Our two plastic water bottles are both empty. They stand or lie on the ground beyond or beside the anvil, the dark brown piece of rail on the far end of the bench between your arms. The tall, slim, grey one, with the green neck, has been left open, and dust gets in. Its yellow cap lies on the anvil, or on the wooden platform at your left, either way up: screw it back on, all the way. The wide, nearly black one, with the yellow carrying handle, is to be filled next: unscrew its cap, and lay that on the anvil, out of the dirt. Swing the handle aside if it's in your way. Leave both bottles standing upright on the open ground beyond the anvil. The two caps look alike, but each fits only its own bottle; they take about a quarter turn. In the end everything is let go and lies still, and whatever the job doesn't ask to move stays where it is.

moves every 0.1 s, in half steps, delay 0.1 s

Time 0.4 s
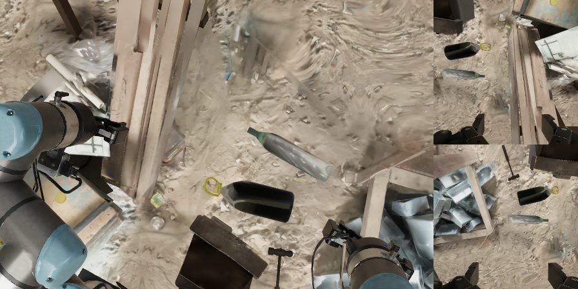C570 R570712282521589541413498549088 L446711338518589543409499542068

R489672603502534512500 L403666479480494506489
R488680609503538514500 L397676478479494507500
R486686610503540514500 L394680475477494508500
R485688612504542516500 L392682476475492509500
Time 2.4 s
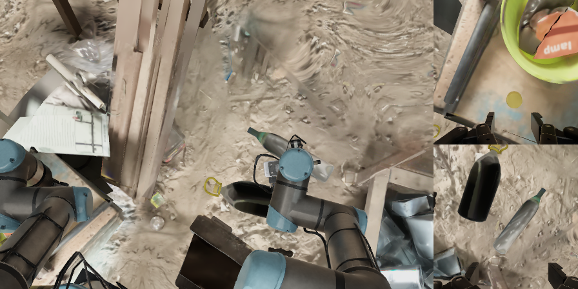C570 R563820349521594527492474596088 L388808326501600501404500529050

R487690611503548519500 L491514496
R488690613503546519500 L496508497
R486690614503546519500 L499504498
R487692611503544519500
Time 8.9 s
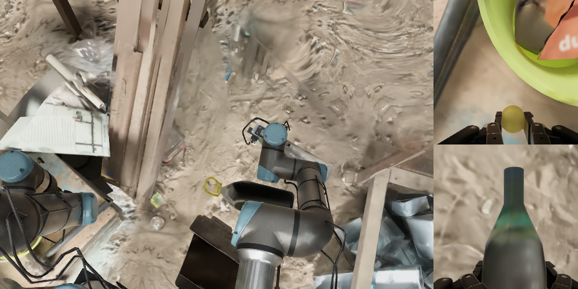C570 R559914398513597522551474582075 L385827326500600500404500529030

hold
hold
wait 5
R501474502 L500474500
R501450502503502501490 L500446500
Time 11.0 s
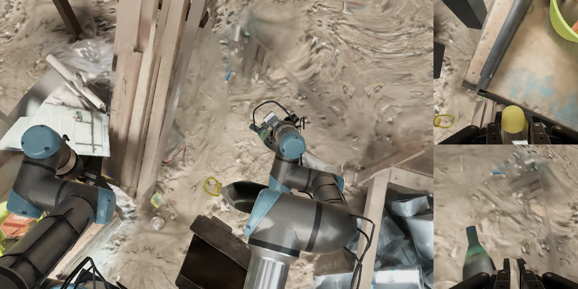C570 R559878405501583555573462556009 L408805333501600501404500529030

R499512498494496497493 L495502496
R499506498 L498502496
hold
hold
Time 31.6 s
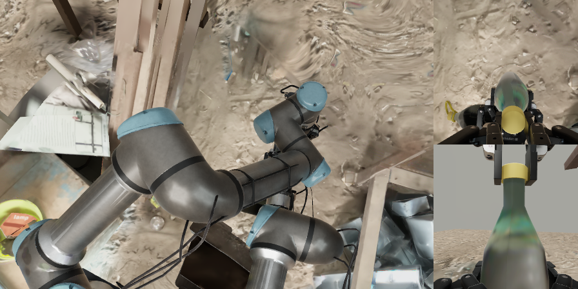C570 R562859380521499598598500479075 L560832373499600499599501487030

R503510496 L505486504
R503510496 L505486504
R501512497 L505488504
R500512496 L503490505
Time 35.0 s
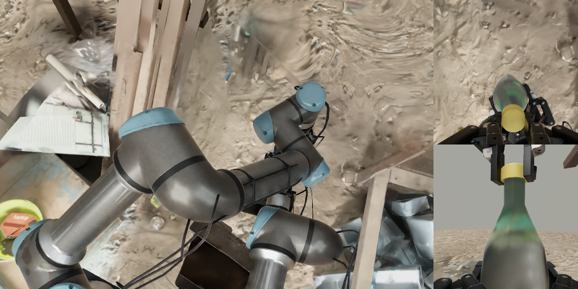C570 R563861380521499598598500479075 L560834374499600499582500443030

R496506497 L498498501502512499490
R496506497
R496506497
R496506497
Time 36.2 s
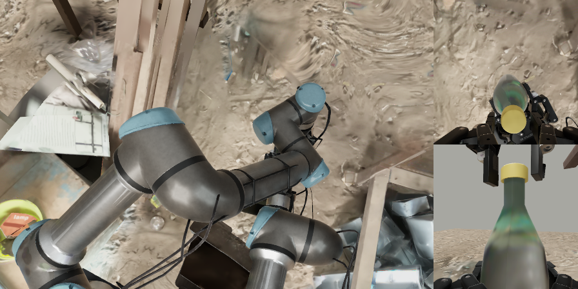C570 R563861380521499598598500479075 L560834374499600500578501437049

R499508498 L501496502
R499508498 L501496502
R499508498 L499496503
R499506498 L500496500
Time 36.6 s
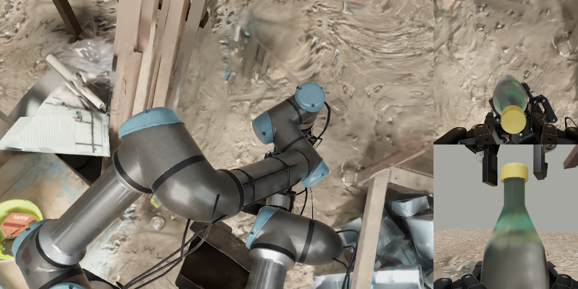C570 R562861380521499598598500479075 L560834374500600499578500438053

R499506498
R499506498
R499506498
R499506498500500500514 L500472500
R500506500500500500513 L500444500
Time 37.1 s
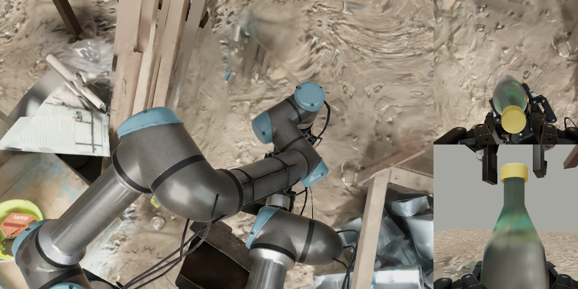C570 R562861380521499598598500479075 L560834374500600499579500438053

R500506500500500500513 L486426503493514499520
R500508500498500501513 L472414508486526496520
R496482488498500501510 L438446515479542495520
R496450480 L408482522474554494520
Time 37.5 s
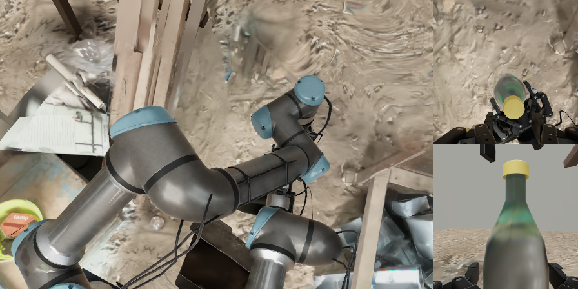C570 R562862380521500598598500479088 L559826374500600497576498435059

R494420467 L378538522468562492507
R492394459 L356586520464566492500
R495374453488498502500 L350626512459566490500
R497362447474496507500 L350656503457566491500
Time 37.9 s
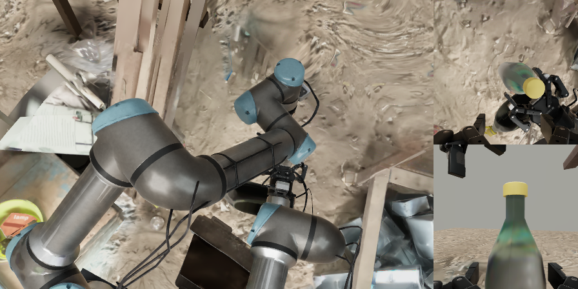C570 R561855376521500598598500479087 L546827377501599485558487419073

R509344450453492514500 L358674492453564489500
R521332450435488519500 L366686483450564488500
R535328454424486520500 L378692472448562487500
R542326455418486521500 L386698461445562486500
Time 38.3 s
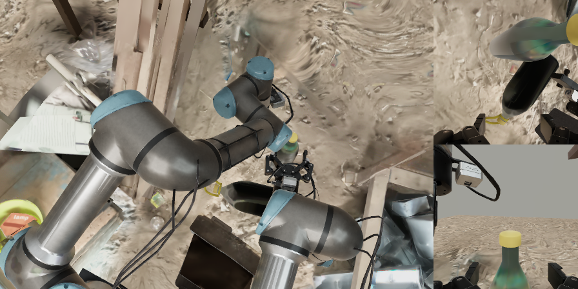C570 R562838371518518597598502482087 L529847377499594467534469411073

R543336454420488520500 L397702451443562483500
R542346455421490517500 L404702443442562481500
R536358453426494515500 L417690438445558482500
R534366453427498512500 L427678435448554483500
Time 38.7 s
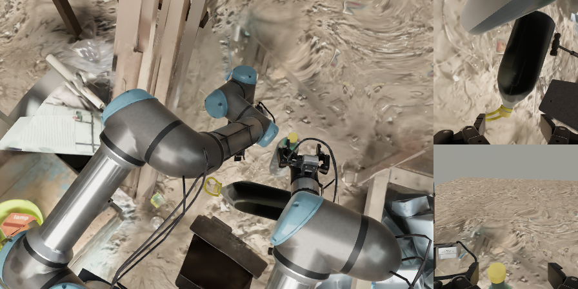C570 R568819367510551586599504486087 L516870372493585447508448415073

R527370449430500508500 L440650439456544485500
R524372447431504507500 L450628445464538488500
R519374442432506505500 L465590460476526493500
R515372442432508505500 L476560472484516495500
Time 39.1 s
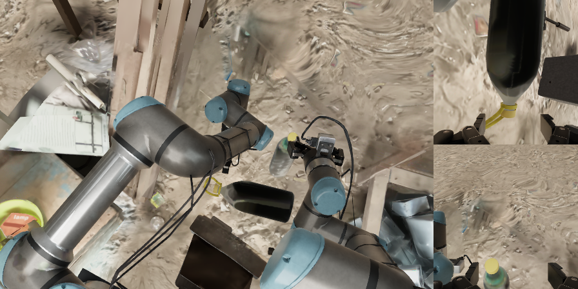C570 R571804362507574567599504484087 L509888365486574434488433427073

R510378442437508504500 L484534483492508498500
R506382443441508504500 L491520491495504498500
R502396449450506504500 L494512494
R501410456459504504500 L495508496
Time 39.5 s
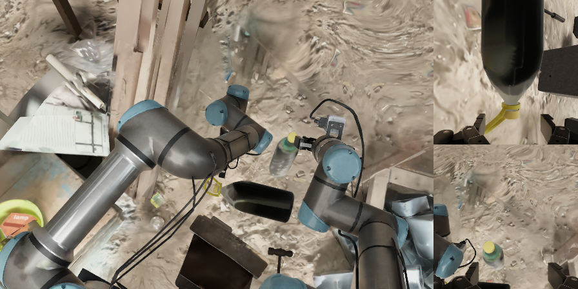C570 R573791356507589544598502481087 L507893363484571432483430431073

R499434469472502503500 L498506496
R500456479483502502500 L498504496
R501472488491500500500
R502482495
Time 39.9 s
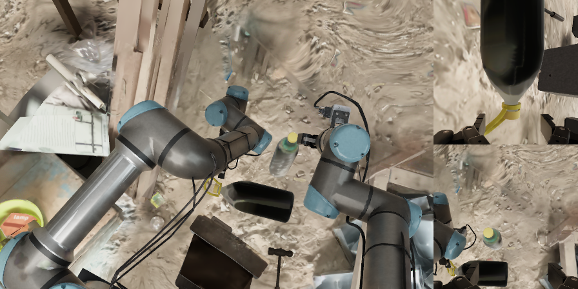C570 R573783351506595531598500479087 L507894362484571431483429431073

R502488499
R503490501
R501492502
R501494502
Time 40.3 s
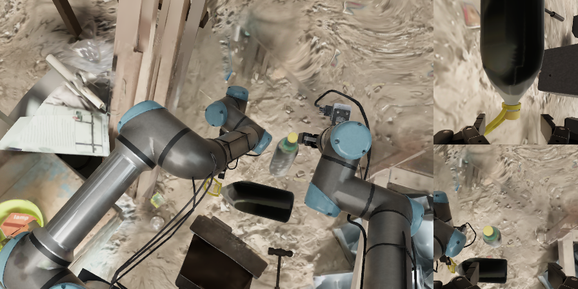C570 R573782351506595530598500479087 L507894362484571431483429432073

hold
hold
hold
hold
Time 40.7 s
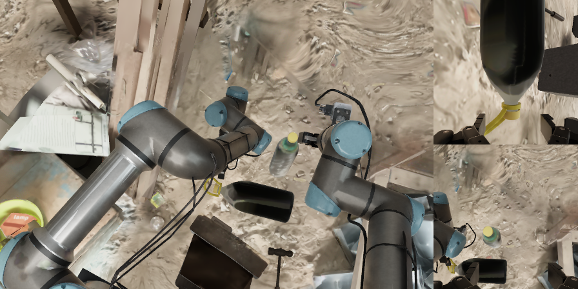C570 R573781351507595530598500479087 L506894362484571431483429432073

L502498504
hold
hold
hold
R499504498
R499504498
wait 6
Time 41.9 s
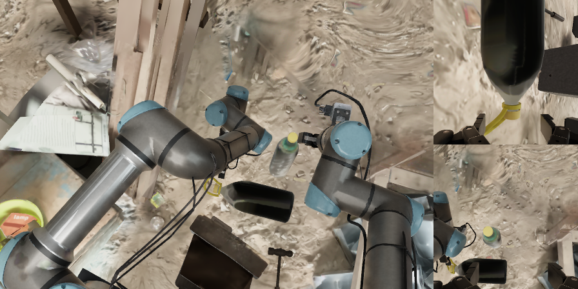C570 R573781351506595530598500479087 L507894363484571431483429431073

hold
L501516481501502502500
L504532461501504502500
L501546447
L496556438
L489564433
L486566435
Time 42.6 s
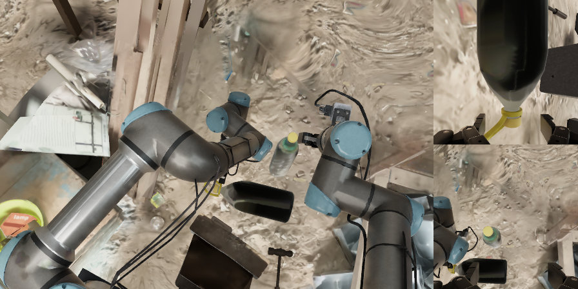C570 R573781351506595530598500479087 L507898358483571432482430431073

L485562438
L485558442
L488542456
L491530471
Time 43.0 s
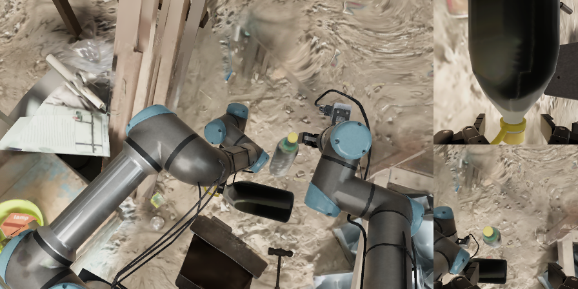C570 R573781351506595530598500479087 L506905351483571432482430431073

L494518480498500501460
L496510488498500501460
L498506492498500501460
L499504494
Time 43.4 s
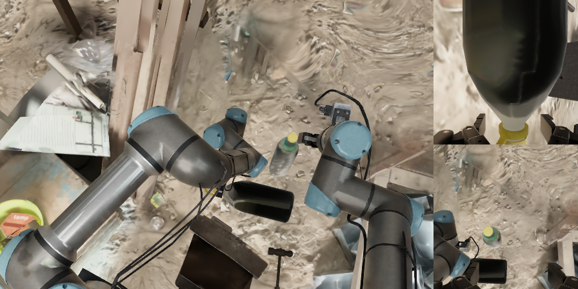C570 R573781351506595530598500479087 L505908349483571432482430431066

L500504496500500500460
L499502498500500500460
L500502500500500500467
L500500500500500500468
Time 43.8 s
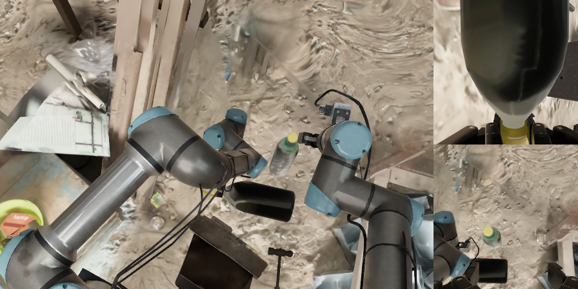C570 R573781351506595530598500479087 L505908348482571432482429432032

L500500500500500500469
L500500500500500500469
L500500500500500500469
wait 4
L500496500
L500492500
L500488500
L501484502
L502484504
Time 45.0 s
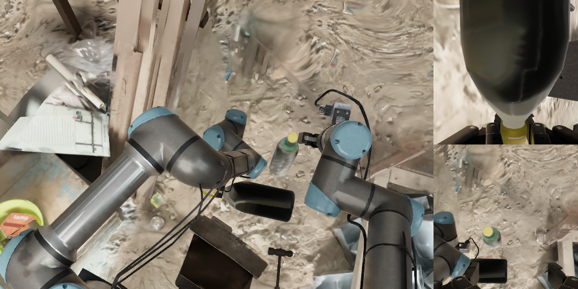C570 R573781351506595530598500479087 L504908347482570431482429432032

L503486505
L503488505
L502492504
L502492504
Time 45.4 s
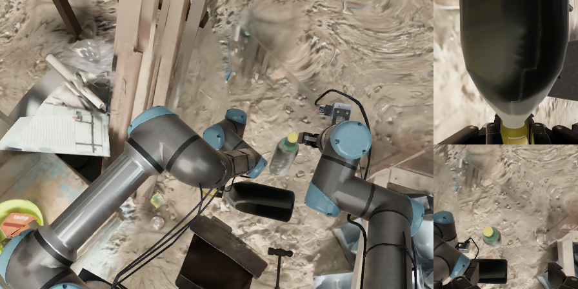C570 R573781351506595530598500479087 L504907347482570431482429432032

L502494504
L502496504
hold
hold
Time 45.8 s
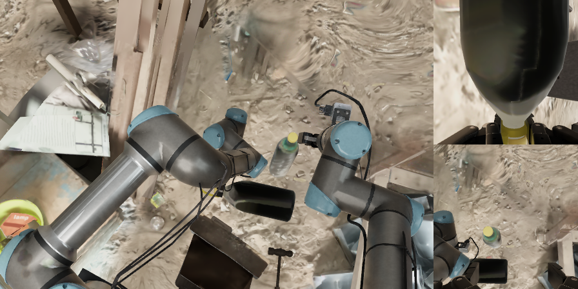C570 R573781351506595530598500479087 L505906348482571431482429432032

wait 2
L485484522508506507490
L469466544516512514490
L447432571531520524490
L428406591545528533490
L421384599555532539490
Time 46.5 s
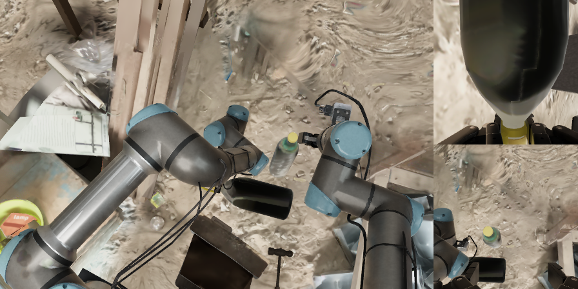C570 R573781351506595530598500479087 L501902353476574437483433428032

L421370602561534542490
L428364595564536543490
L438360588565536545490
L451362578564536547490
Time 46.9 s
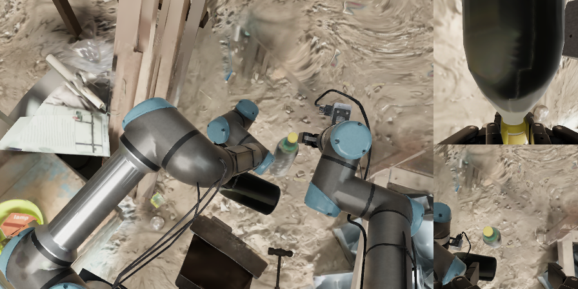C570 R573781351506595530598500479087 L493890363458580457482446418032

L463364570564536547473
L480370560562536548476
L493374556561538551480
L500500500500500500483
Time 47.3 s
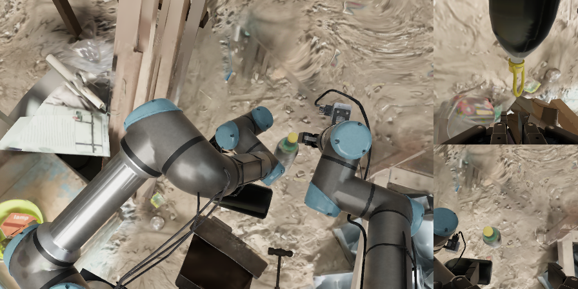C570 R573781351506595530598500479087 L487872373436576489477467408011

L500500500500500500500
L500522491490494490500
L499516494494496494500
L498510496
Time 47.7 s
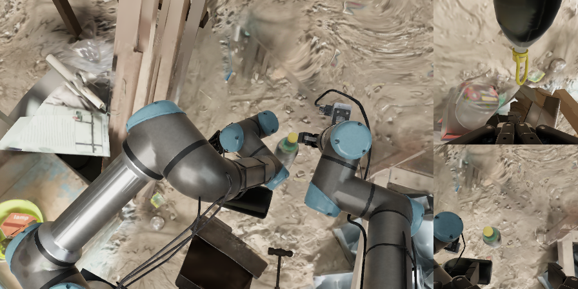C570 R573781351506595530598500479087 L487869375433574494476471408001

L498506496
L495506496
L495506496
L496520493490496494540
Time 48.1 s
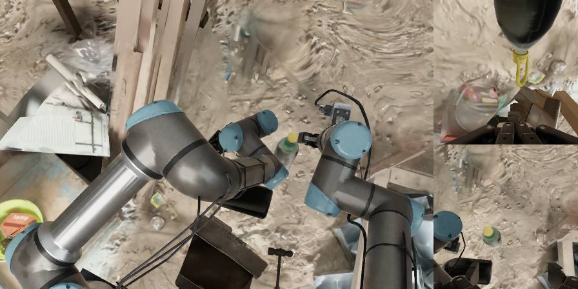C570 R573781351506595530598500479087 L487869375434575494476471408001

L495536491480490488540
L495552487468484479540
L498564488457478471540
L497570486450474466540
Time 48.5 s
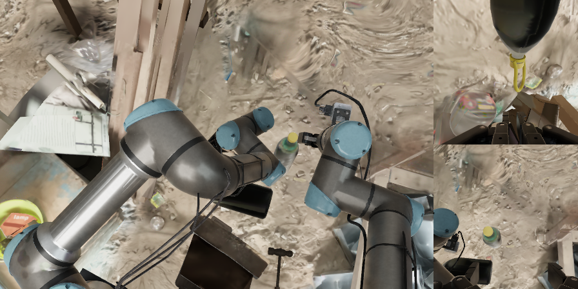C570 R573781351506595530598500479087 L486873373438577486478465409020

L499572485445472461537
L499572485443472460524
L499572485442470459524
L499572485444472459513
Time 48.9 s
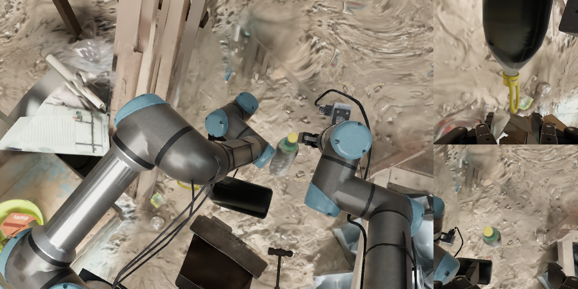C570 R573781351506595530598500479087 L486882371452579462481449416057

L499570485447472460500
L498564488454476465500
L499556489462480471500
L499540494474486480500
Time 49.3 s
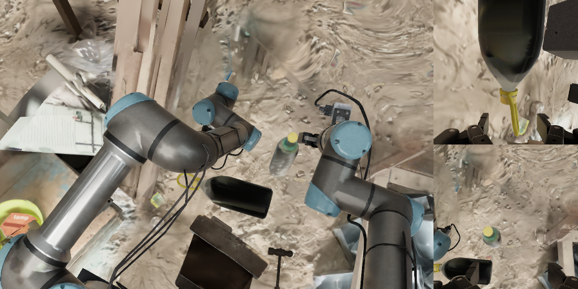C570 R573781351506595530598500479087 L485890369470574440481434427065

L500526496482490487500
L501514497490494494500
L500506500495498496500
hold
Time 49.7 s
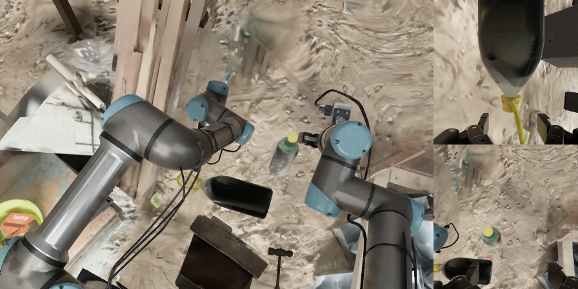C570 R573781351506595530598500479087 L485894368478570432480429433065

hold
hold
hold
hold
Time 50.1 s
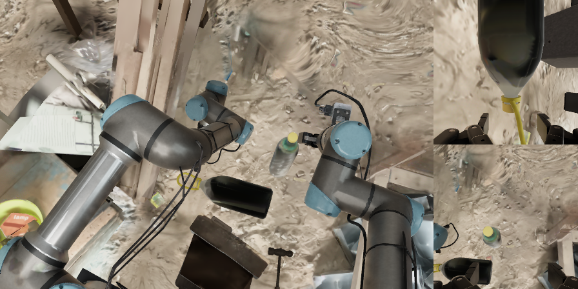C570 R573781351506595530598500479087 L485894368479570432479429433065

hold
L495514482501498502500
L489530467
L485544451
L483554443
L482560437
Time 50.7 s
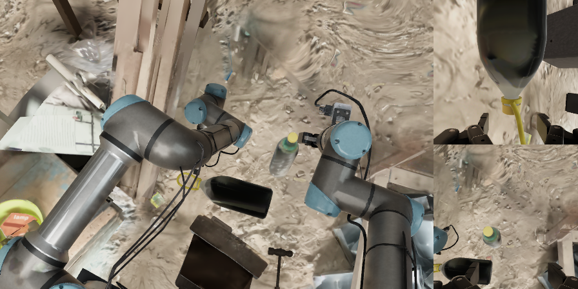C570 R573781351506595530598500479087 L484897366479570432479429433065

L482562437
L482558441
L484554445
L487540459
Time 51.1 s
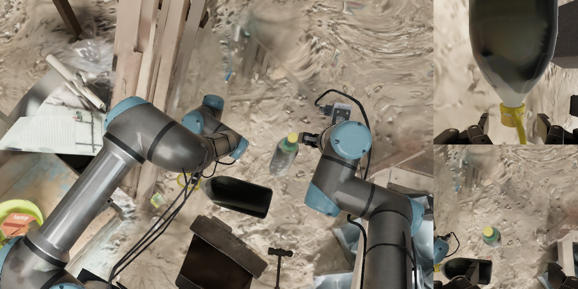C570 R573781351506595530598500479087 L482904359479570432480429433065

L492528472
L495516482500498500460
L497508490500498500460
L499504494500498500460
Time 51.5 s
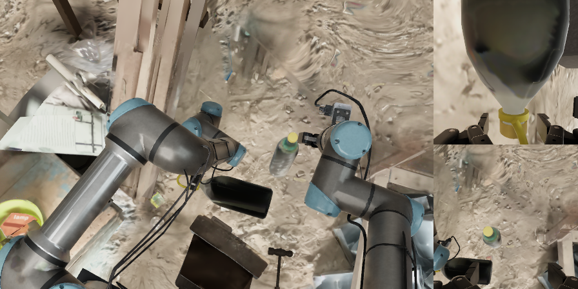C570 R573781351506595530598500479087 L481908355479570432480429433065

L500502496
L499502498500500500460
L499500498500500500463
L500500500500500500468
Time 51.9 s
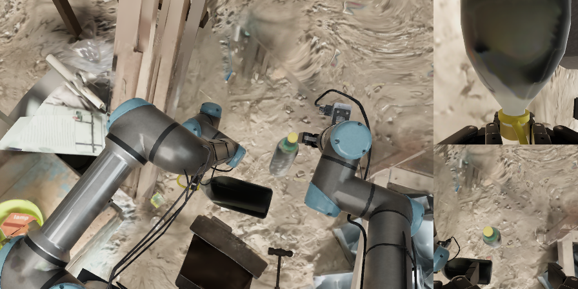C570 R573781351506595530598500479087 L481908355480571432480429432033

L500500500500500500468
L500500500500500500468
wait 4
L500496500
L500492500
L500488500
L501484502
L502484504
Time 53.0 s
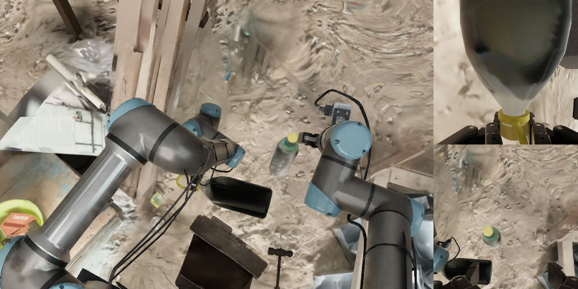C570 R573781351506595530598500479087 L481908354479570432480429433033

L503486505
L503490505
L503492505
L503494505
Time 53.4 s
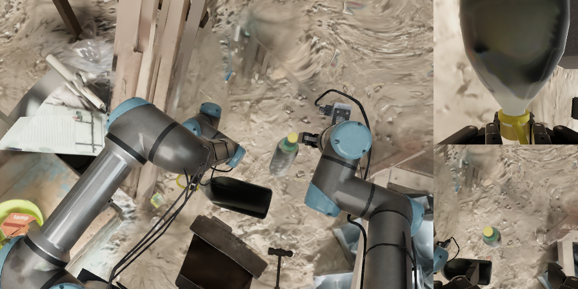C570 R573781351506595530598500479087 L481907354479570432480429433033

L502494504
L502494504
L502496504
hold
hold
